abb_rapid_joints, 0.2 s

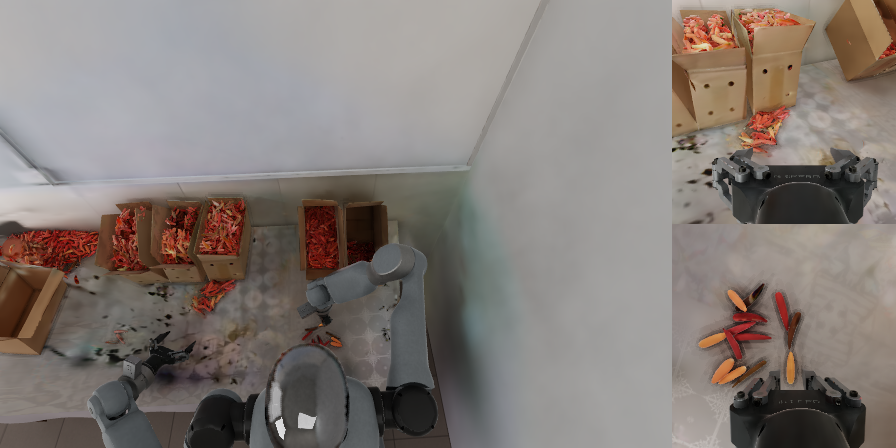R joints -147 -86 70 94 55 -33 -27, 378 -21 28, 0 0 -100, 90 43 0, 27. L joints 110 -68 -91 -113 -14 28 69, 302 467 192, 76 -31 -57, -38 -93 0, 102. Camera -84 -37 1446, 55 -4 -83, -6 -100 1
T_ROB_R: MoveAbsJ [-147.5,-86.5,70.3,94.4,54.9,-33.2,-27.2], vmax, fine, tool0;
T_ROB_R: g_MoveTo 26.9;
T_ROB_L: MoveAbsJ [110.3,-67.7,-91.4,-113.4,-13.5,28.3,69.2], vmax, fine, tool0;
T_ROB_L: g_MoveTo 101.8;

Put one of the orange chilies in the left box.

T_ROB_R: MoveAbsJ [-148.8,-86.2,70.6,93.6,54.1,-33.5,-27.3], vmax, fine, tool0;
T_ROB_R: g_MoveTo 26.3;
